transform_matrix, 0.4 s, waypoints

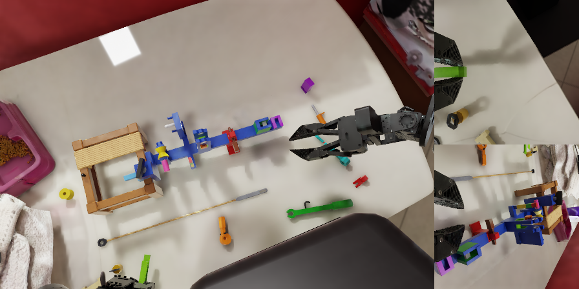R 288 -217 161, 26 78 -57, 95 -32 0, 24. L 93 260 64, 2 -1 -100, 48 88 0, 16. Camera 168 29 942, 23 -8 -97, -33 -94 0
right matrix: 0.186 0.948 0.259 0.288 0.544 -0.318 0.776 -0.217 0.818 -0.004 -0.575 0.161; gripper: 0.024
left matrix: -0.877 0.480 0.015 0.093 0.480 0.877 -0.008 0.260 -0.017 0.000 -1.000 0.064; gripper: 0.016

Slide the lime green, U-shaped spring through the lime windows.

right matrix: 0.186 0.948 0.259 0.288 0.543 -0.319 0.777 -0.216 0.819 -0.004 -0.574 0.161; gripper: 0.025
left matrix: -0.922 0.386 0.012 0.113 0.386 0.922 -0.013 0.226 -0.016 -0.007 -1.000 0.106; gripper: 0.000
